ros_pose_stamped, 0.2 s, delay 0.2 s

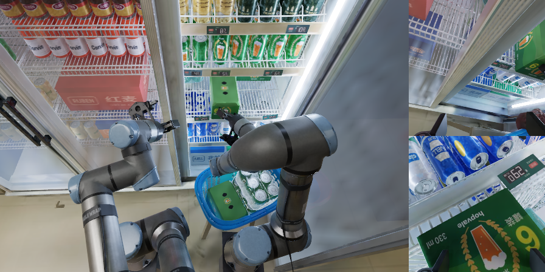R 603 -142 59, 83 33 -46, -6 86 51, 88. L 384 111 209, 58 -20 -79, 20 -90 39, 87. Camera -135 -36 984, 54 0 -84, 3 -100 2
right_pose: {position: {x: 0.6029, y: -0.1416, z: 0.0595}, orientation: {x: 0.097, y: 0.848, z: 0.247, w: 0.459}}
right_gripper: {position: 0.0876}
left_pose: {position: {x: 0.3839, y: 0.1109, z: 0.2093}, orientation: {x: 0.932, y: 0.158, z: 0.286, w: 0.158}}
left_gripper: {position: 0.0872}

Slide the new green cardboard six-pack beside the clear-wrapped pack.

right_pose: {position: {x: 0.6540, y: -0.1384, z: 0.0613}, orientation: {x: 0.097, y: 0.847, z: 0.247, w: 0.460}}
left_pose: {position: {x: 0.3841, y: 0.1107, z: 0.2096}, orientation: {x: 0.932, y: 0.158, z: 0.287, w: 0.158}}
left_gripper: {position: 0.0870}
